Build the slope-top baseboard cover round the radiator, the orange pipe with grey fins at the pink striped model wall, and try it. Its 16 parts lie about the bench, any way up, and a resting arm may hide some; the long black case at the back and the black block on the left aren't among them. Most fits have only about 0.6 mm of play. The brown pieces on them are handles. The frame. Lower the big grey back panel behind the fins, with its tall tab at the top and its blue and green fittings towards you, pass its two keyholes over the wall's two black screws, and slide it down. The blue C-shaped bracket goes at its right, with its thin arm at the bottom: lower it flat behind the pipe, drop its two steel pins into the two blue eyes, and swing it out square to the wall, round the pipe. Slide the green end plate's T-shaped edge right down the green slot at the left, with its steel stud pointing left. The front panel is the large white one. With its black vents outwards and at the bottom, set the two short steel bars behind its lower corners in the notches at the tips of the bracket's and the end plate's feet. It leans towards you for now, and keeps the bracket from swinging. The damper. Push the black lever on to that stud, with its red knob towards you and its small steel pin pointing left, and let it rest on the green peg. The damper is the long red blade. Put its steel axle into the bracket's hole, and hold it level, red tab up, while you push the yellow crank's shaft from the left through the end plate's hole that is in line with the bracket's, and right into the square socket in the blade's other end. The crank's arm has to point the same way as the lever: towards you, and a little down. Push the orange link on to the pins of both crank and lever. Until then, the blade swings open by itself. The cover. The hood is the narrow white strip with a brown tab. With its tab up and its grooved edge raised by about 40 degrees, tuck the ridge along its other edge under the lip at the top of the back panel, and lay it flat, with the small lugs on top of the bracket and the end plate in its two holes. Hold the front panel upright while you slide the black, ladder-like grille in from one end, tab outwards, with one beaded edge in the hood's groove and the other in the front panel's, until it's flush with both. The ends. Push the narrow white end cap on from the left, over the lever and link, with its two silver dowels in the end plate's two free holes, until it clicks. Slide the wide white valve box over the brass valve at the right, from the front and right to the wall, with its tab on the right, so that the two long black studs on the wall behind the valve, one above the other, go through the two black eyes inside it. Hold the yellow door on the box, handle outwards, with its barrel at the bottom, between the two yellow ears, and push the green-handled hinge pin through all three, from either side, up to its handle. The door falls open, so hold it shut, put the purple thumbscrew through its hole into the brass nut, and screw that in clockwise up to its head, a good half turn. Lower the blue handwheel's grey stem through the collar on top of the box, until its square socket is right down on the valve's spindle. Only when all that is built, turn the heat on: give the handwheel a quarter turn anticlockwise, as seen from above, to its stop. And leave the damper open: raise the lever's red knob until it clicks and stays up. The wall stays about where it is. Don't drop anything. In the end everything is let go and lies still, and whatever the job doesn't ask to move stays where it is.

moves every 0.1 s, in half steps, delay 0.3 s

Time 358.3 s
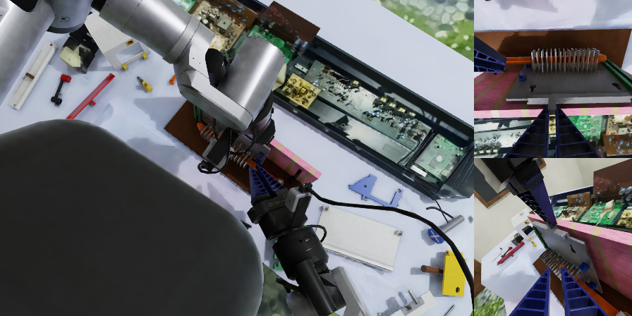C580 R509711284460520589584548527016e549644177 L505706303500600501421499562010e450603320

L509496511
L511494510
L511494510
L511494510
L511494510
L511494510
L500500500500500500491
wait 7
L503498501
L504496502503500498491
L505494504
L505494504
L505496504
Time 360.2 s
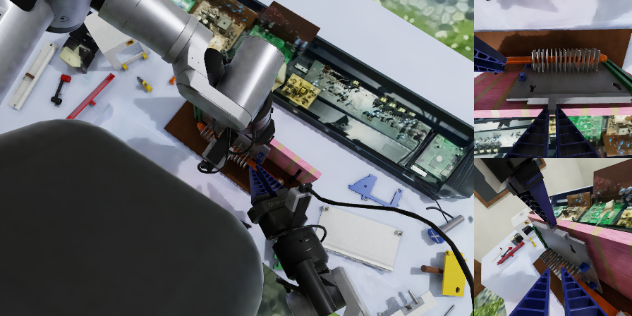C580 R509711284460520589584548527016e549644177 L505706303500600501421499562010e450603320

L505496504
L505496504
L505496504
L505496504
L505496504
L505496504
L505496504
L505500504
L505502504
L505506504
L505508504
L500500500
L500500500
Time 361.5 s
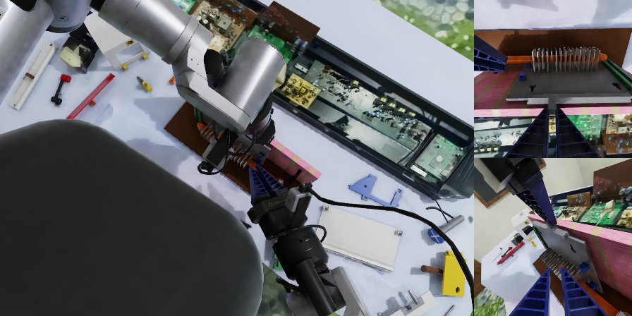C580 R509711284460520589584548527016e549644177 L506706303501600502421499562010e450602320

hold
hold
hold
hold
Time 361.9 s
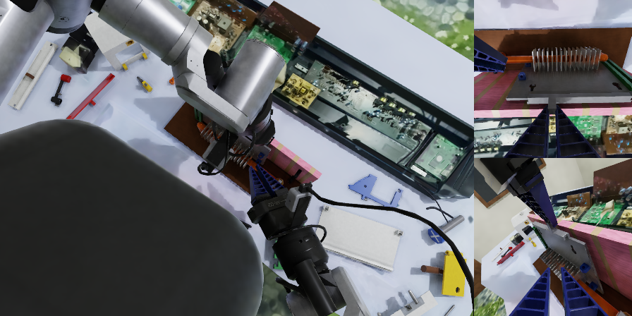C580 R509711284460520589584548527016e549644177 L506706303501600502421500562010e450603320

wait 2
L500502500
hold
L501500502
hold
L501502502
hold
L503500501
hold
L502500499
hold
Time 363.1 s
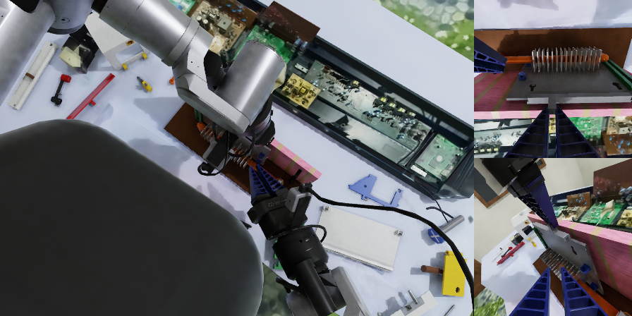C580 R509711284460520589584548527016e549644177 L506707303501600502421499562010e450603320

L499500498
hold
L497500499
L498502501
L498504504
L499504503
L501502504
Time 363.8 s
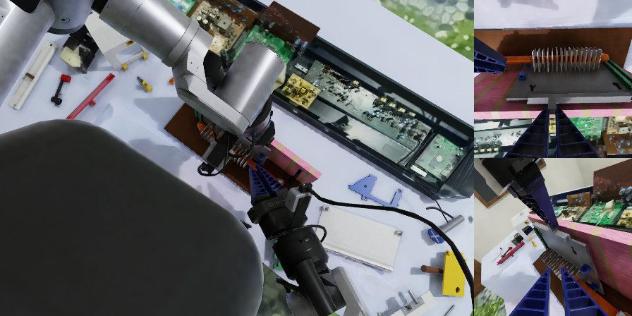C580 R509711284460520589584548527016e549644177 L506707303501600502421500562010e450603320

L502502503
L504502502
L501500502
L500498500
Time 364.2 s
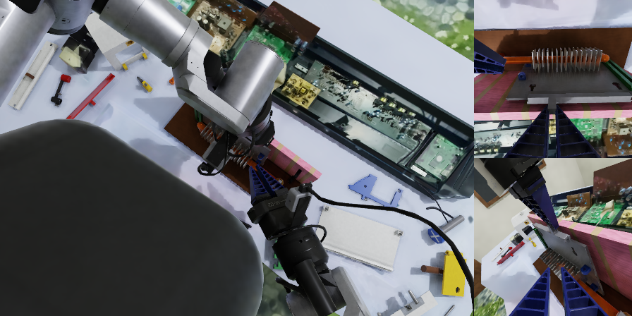C580 R509711284460520589584548527016e549644177 L506707303501600502421500562010e450603320

hold
hold
L501502502
L500506500
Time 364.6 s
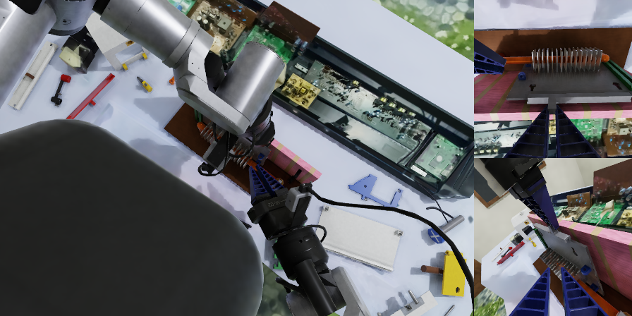C580 R509711284460520589584548527016e549644177 L506707303501600502421499562010e450603320

L500500500
hold
L499500498
hold
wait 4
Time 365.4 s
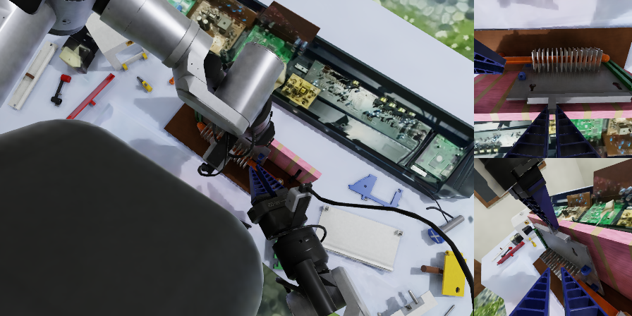C580 R509711284460520589584548527016e549644177 L506708303501600502421500562010e450604320

hold
L500502500
L500504500
L499504498
L500506500
L500506500
L498504501
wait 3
L497496499502502499491
L497490499505502497491
L498488497509500492491
L497488495512500490491
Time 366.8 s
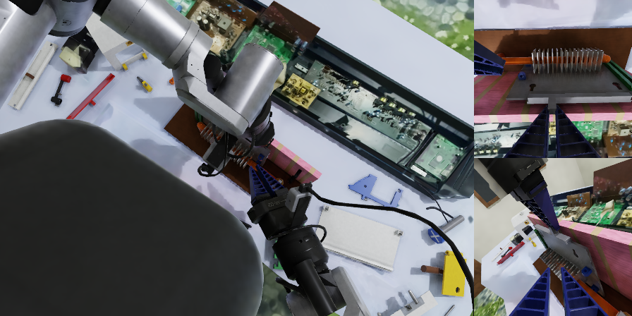C580 R509711284460520589584548527016e549644177 L505708303502600503422500562010e450604320

L496488493512502490491
L495490492513502491491
L496494493508502495491
L498498497e494508502
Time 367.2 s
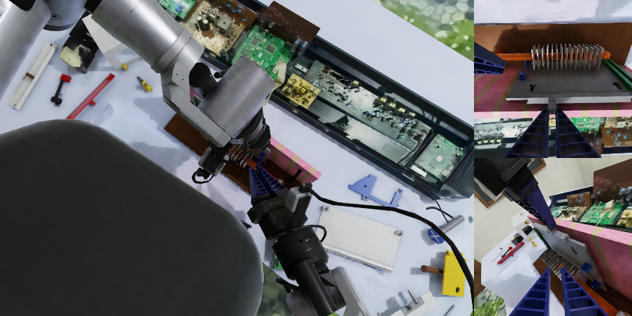C580 R509711284460520589584548527016e549644177 L505706302509599511421500562010e449603321

Le494508502
hold
hold
hold
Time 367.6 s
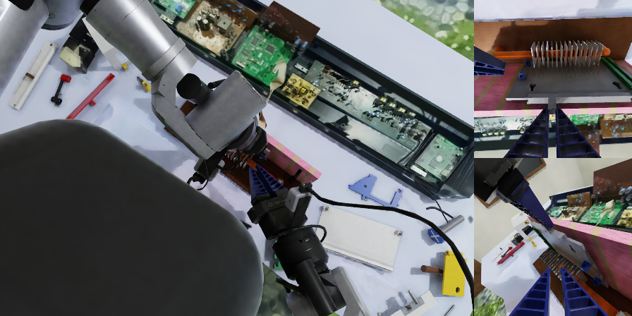C580 R509711284460520589584548527016e549644177 L505705302511598514422500562010e448603321

L499498498
L499496496500496500491
L499498496
L501498494
L501500494
L499500496
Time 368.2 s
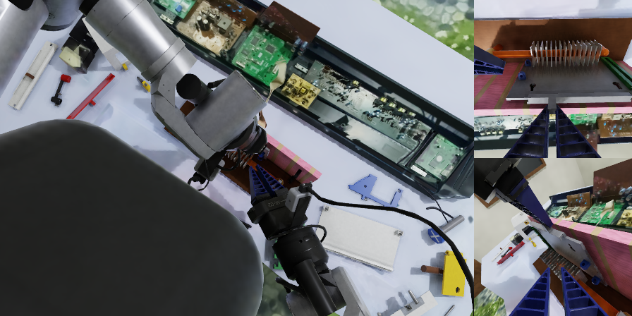C580 R509711284460520589584548527016e549644177 L504705302511598515421500561010e448603321

L499500496
L499500496
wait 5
L501500497
hold
hold
hold
hold
L503500501500502500491
L504500502
L504500507
L504500507
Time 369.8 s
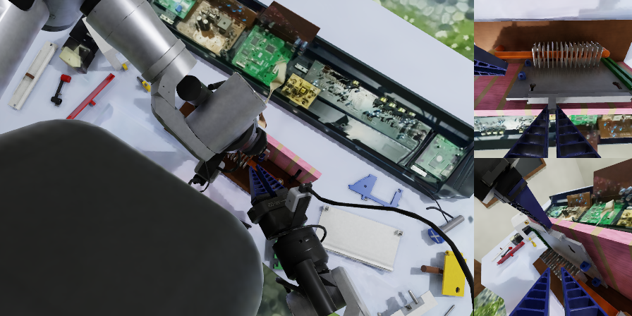C580 R509711284460520589584548527016e549644177 L504705301511598515421500561010e448603321

L504500507
L504500507
L506500506
L506500506
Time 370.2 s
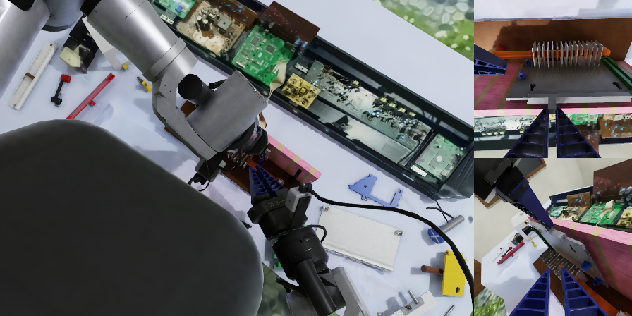C580 R509711284460520589584548527016e549644177 L505705302511598514421500562010e448603321

L500500500
hold
hold
hold
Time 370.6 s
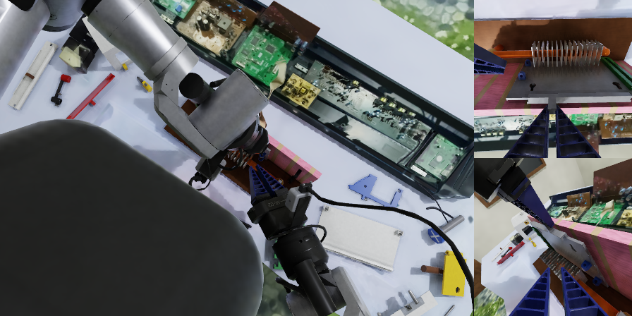C580 R509711284460520589584548527016e549644177 L505705302511598514421500562010e448603321

hold
L502500506
L504500509
L504500507
L504500507
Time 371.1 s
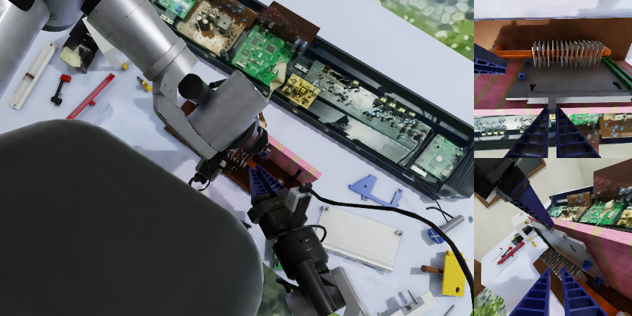C580 R509711284460520589584548527016e549644177 L505705302511598514421500562010e448603321

L503500505
L503500505
L503500505
L502500506
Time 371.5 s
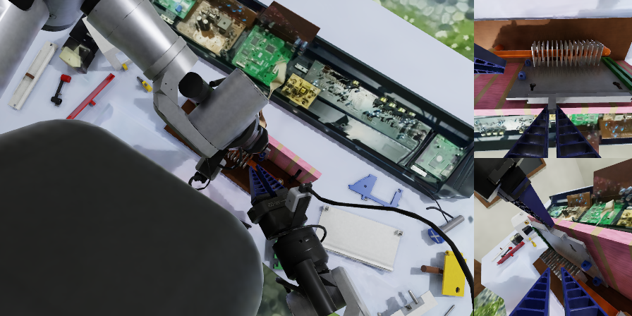C580 R509711284460520589584548527016e549644177 L505705302511598514421500562010e448603321

L502498506
L502498506
L503498505
L503496505
L505498504
L505498504e499510498
L505500504e497510499
L505502504
L503500505
L503498505
L503498505
L503498505
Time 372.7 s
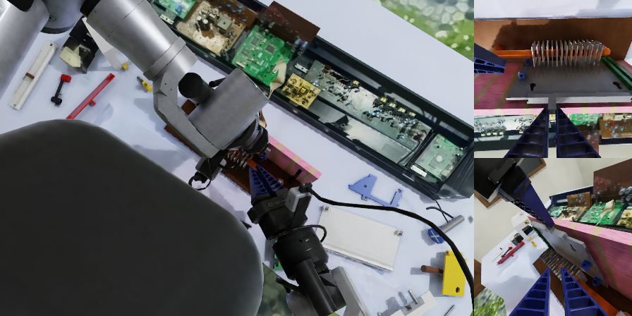C580 R509711284460520589584548527016e549644177 L505705302511598514421500562010e448604321

L503498505
L503498505
L503498505
L503498505
L503498505
L503498505
L503498505
L502498503
L504496502
L504496502
L502496503
L502496503
L502496503
L503498501
hold
L501498502
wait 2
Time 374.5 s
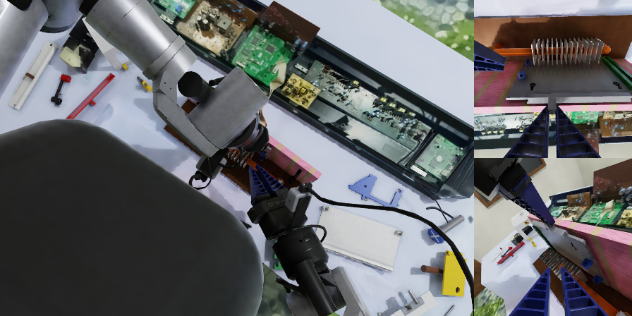C580 R509711284460520589584548527016e549644177 L505705303511598514421500562010e447604321

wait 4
L503498501
L504500502
L505500504
L506500506
L506500506
L506502506
L505504504
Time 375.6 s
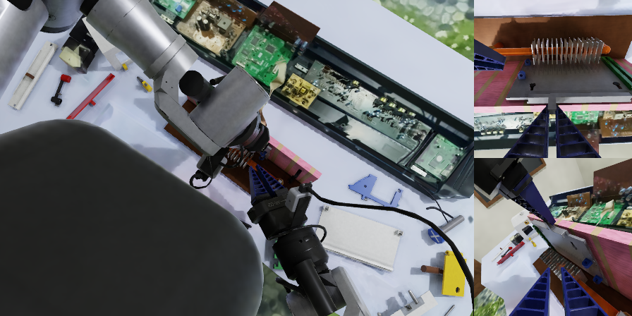C580 R509711284460520589584548527016e549644177 L506705303511598514421500562010e448604321

L502506499
L502510499
L502512499
L500512500
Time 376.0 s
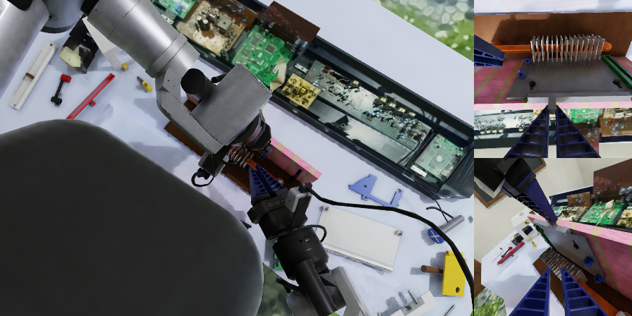C580 R509711284460520589584548527016e549644177 L506705304511598514421500562010e448604321

L498514501
L498516501
L498518501
L500500500
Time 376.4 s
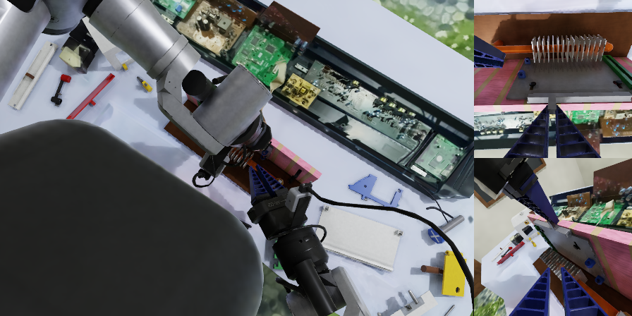C580 R509711284460520589584548527016e549644177 L507706304511598514421500562010e448604321

L500500500
L502492499
L502496499
hold
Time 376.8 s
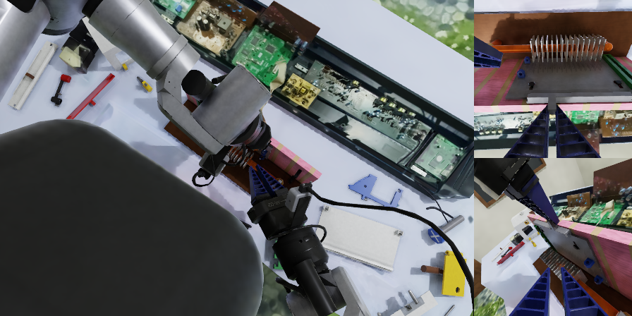C580 R509711284460520589584548527016e549644177 L507705304511598515421500562010e448604321

hold
hold
hold
L501502502
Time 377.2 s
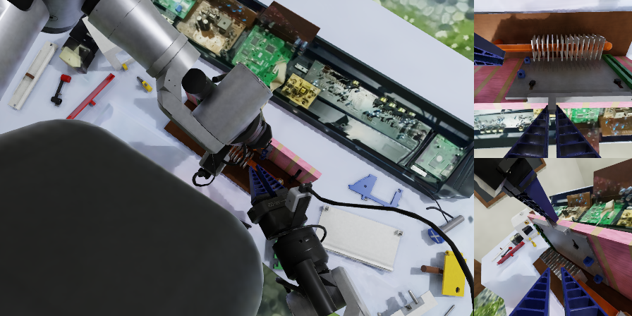C580 R509711284460520589584548527016e549644177 L507705304511598514421500562010e448604321

L501504502
L501508502
L501510502
L501510502
L499510503
L500500500
hold
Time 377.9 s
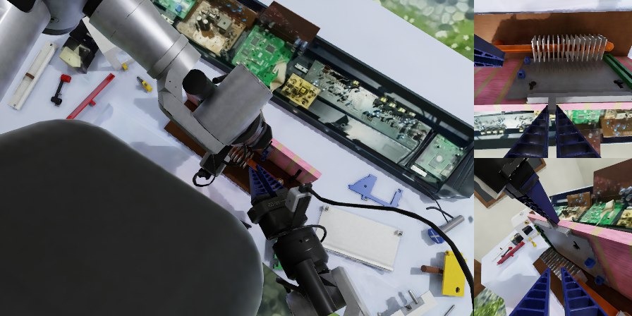C580 R509711284460520589584548527016e549644177 L507706304511598514421500562010e448604321

hold
hold
L498502501
hold
L498502504
L498502504
L498504504
L498506504
L498508504
L500500500
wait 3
L498500501
L498498501
L497498502
L495500503
L495500503
L497500502
hold
hold
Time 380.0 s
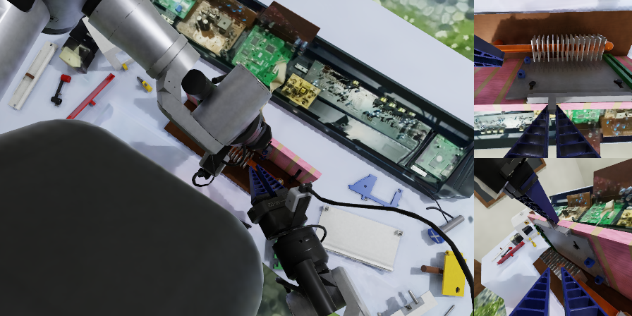C580 R509711284460520589584548527016e549644177 L507705304512598514422500562010e448604321

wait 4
L498504501
L498506501
L498506501
L500506500
L502508499
L500508500
L500508500
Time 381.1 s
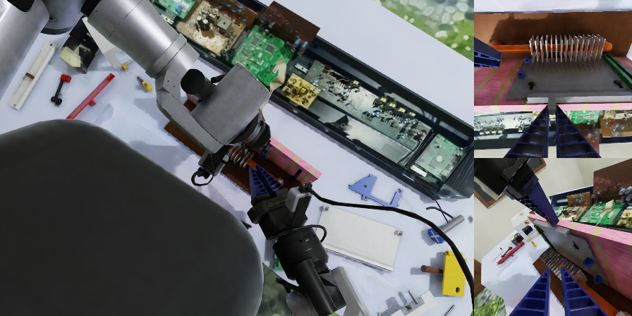C580 R509711284460520589584548527016e549644177 L506706304511598514421500562010e447605321

L500500500
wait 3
L501500497
hold
hold
L502502496
L502502496
L501502497
L501504497
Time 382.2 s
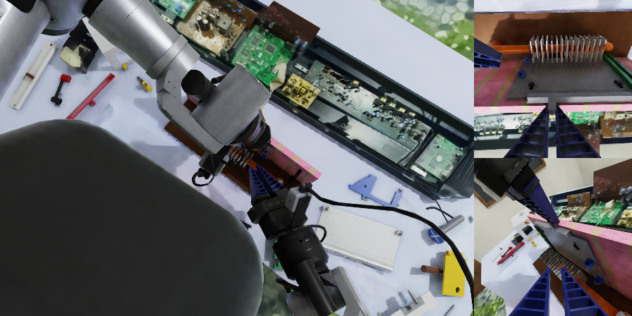C580 R509711284460520589584548527016e549644177 L506706304511598515421500562010e448605321

L501504497
L501506497
L501508497
L501510497
L500500500
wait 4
L499500498500500500507
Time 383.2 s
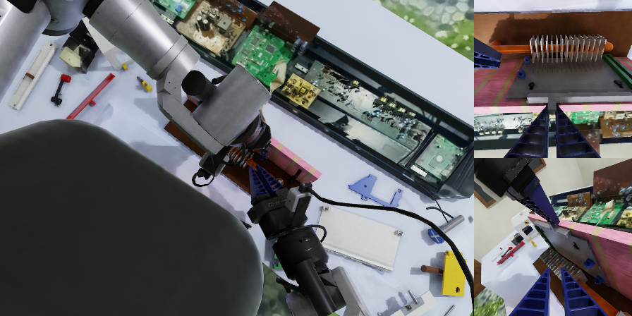C580 R509711284460520589584548527016e549644177 L506706304511598515421500562010e448605321

L499500496
L499500496500500500509
hold
hold
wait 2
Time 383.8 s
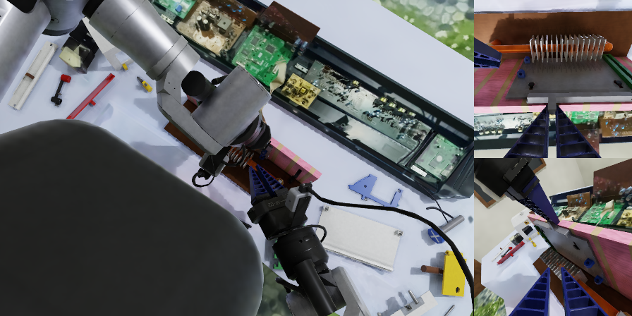C580 R509711284460520589584548527016e549644177 L506706304511598515421500561010e448605321

L501500497500500500514
hold
L499500498498500501495
L498502497498500501488
L499502498500500500493
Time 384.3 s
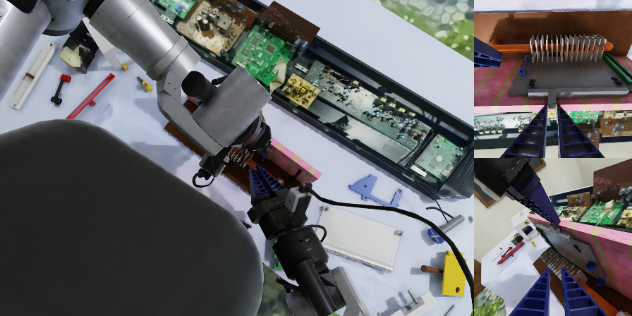C580 R509711284460520589584548527016e549644177 L507706304511598515421500561022e448605321

hold
hold
hold
L498502497498500501505
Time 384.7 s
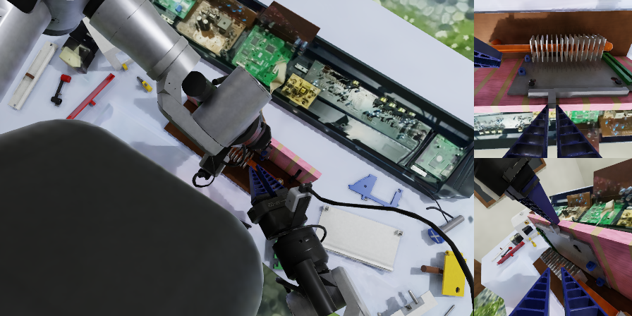C580 R509711284460520589584548527016e549644177 L507706304511598515421499561011e448605321

L499500498498500501506
hold
hold
hold
hold
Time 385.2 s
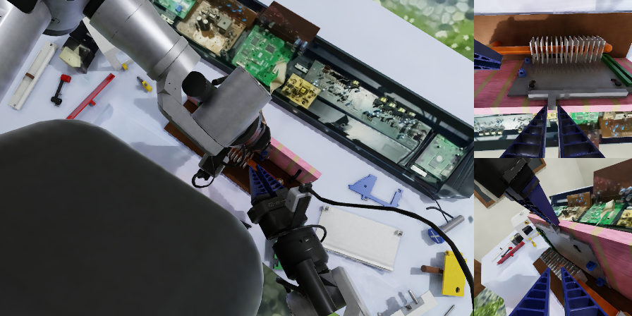C580 R509711284460520589584548527016e548644177 L506706304511598515421499562016e448605321

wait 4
R532514465492512491522 L498476497
R567528428483522485522 L496454493
R586534416477526484511 L505450504
R592530428477526484500 L512458518
R598528438479526485500 L535478554
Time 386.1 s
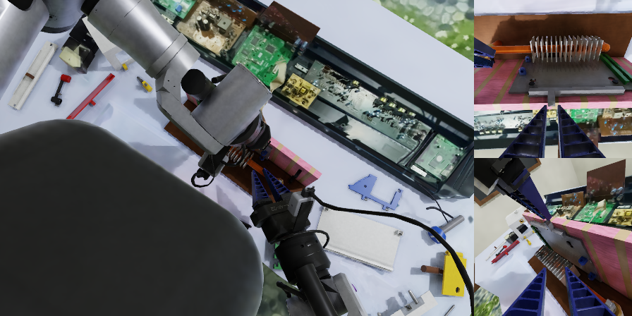C580 R516714277468528591588544518036e547641171 L506702303511598515421499561016e448602321

R604530444480524484500 L552494580
R609530455479524483500 L534498556
R612530463479526483500 L509498518
R614526474480524484500
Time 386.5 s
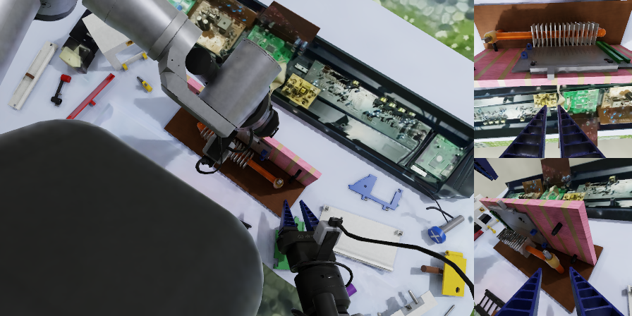C580 R536721264489545589594533495037e545635159 L512697312510598514422499563016e448598322

R616526480480524484500
R622526490480522484500
R620526498483522485500
R623524506483522485500
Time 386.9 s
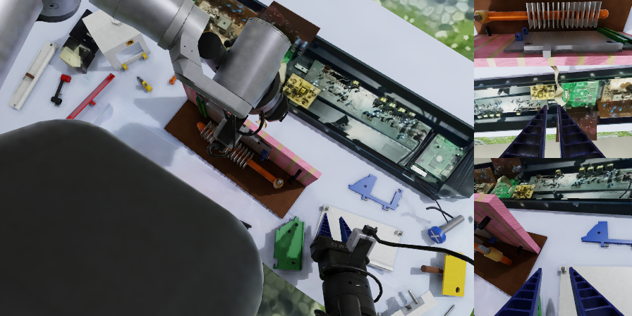C580 R560727257511558580595519474037e544635157 L513696315511598515421499561016e448598322

R621526510483522485500
R604536532488516489500
R584552548491510494500
R544536531495504496500
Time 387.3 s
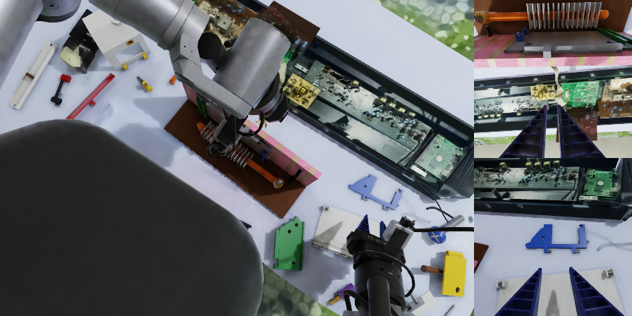C580 R585733258529566569590504458037e546639165 L513696315511598515421499562016e448598322

R513510508
R499504498
hold
hold
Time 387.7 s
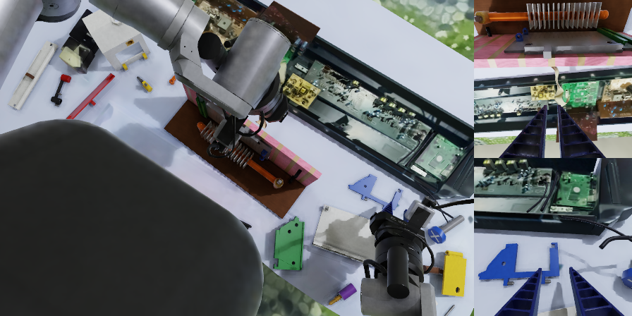C580 R596739264534568565589500454037e549643176 L513696315511598515421499562016e448598322

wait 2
R501504504
R503506508
R504508509
R502506506
R501506504
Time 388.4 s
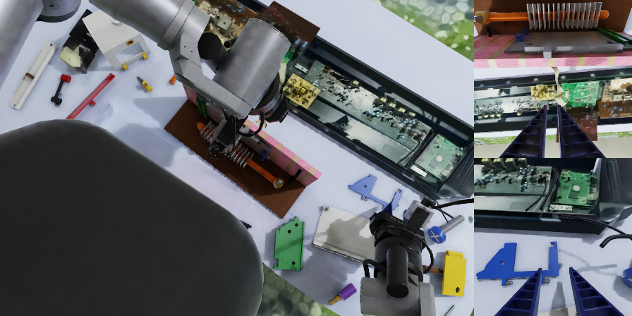C580 R596740264534568565589500454037e549643177 L513696315511598515421499562016e448598322

R502508506
R502508511
R502504506
R502504506501498502500
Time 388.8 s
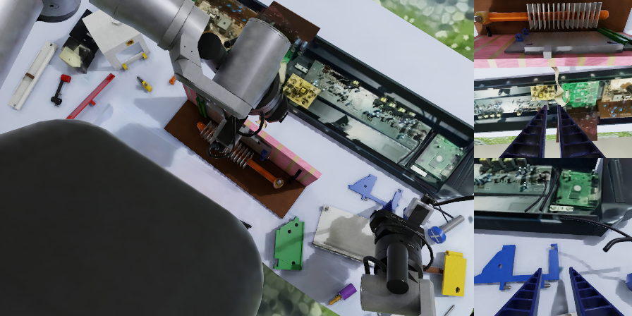C580 R597741265534568565589500454037e550644179 L513696315511598515421499562016e448598322

R503508508
R505508508
R502506506
R502506506
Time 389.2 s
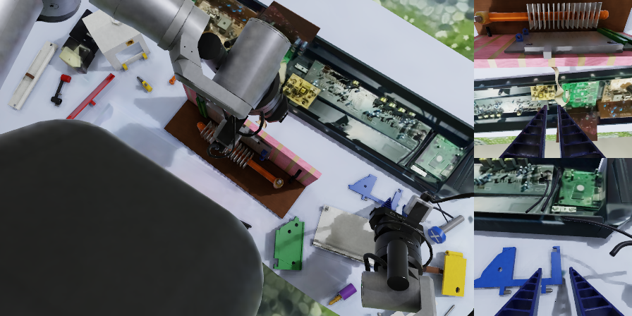C580 R597742267534568566589500454037e551644182 L513696315511598515421499562016e448598322

R504508507
R503508508
R501506504
R502506506
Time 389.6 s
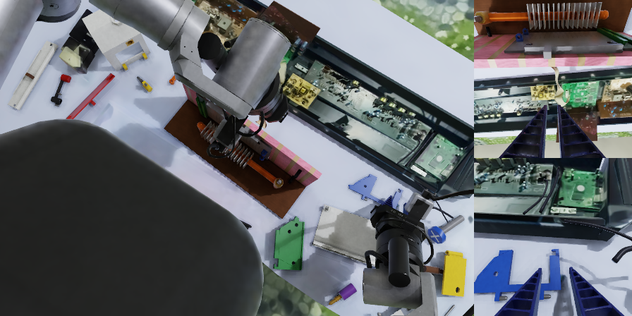C580 R598744268534568566589500454037e551644184 L513696315511598515421499562016e448598322

R503508508
R503508508
R501508504
R499508503
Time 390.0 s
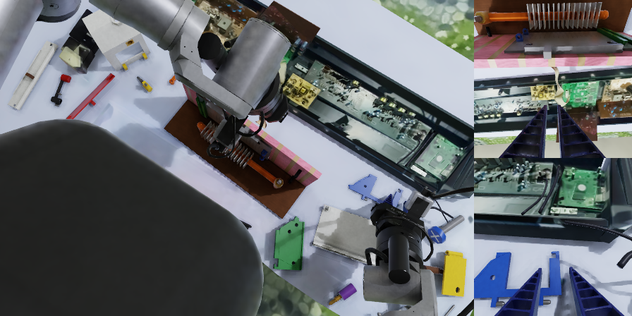C580 R599745270534568566589500454037e551645187 L513696315511598515421499562016e448598322

R498506501
hold
R500500500500500500463
R500500500500500500463
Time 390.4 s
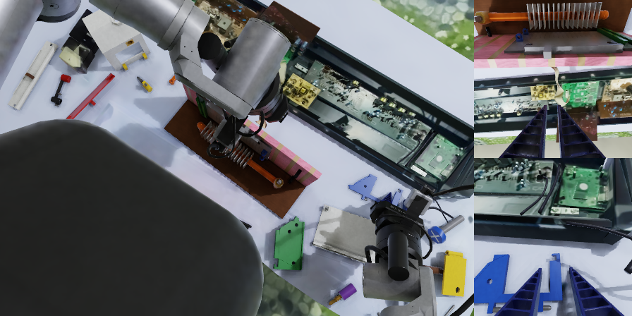C580 R599746270534568566589500454037e551645189 L513696315511598515421499562016e448598322

R500500500500500500477
R500500500500500500487
R500500500500500500487
R500500500500500500487
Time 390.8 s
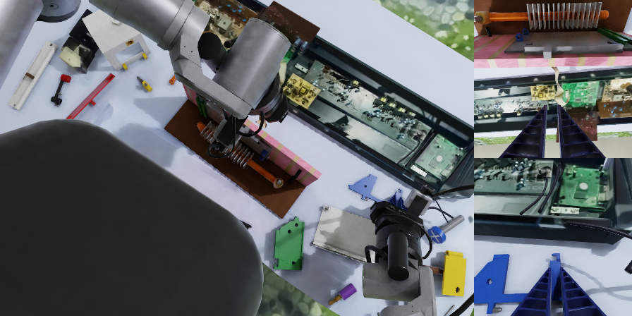C580 R599746270534568566589500454013e551645188 L513696315511598515421499562016e448598322

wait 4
R498470501 L505488482489472490514
R498440501 L509474463476444482514
R481410529524504508490 L516466459471438481508
R459398555549510516490 L518464462471438481500
R451396560556512521490 L523464469469438482500
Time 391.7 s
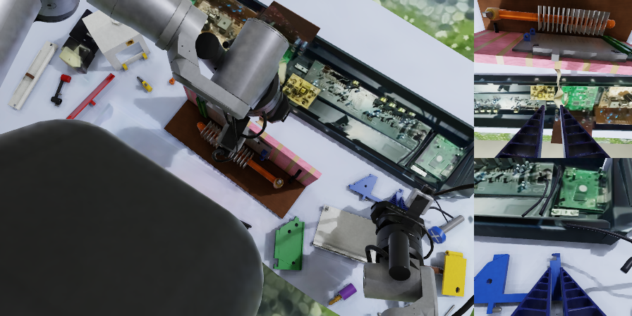C580 R599741270534568565589500454013e551645184 L514694311514599509410509543029e446599323

R453396559556514521490 L525466472467438483500
R455394560555514519490 L526466478469438485500
R454394558556514521490 L527466480467438486500
R456392557558514520490 L532464486464438488500
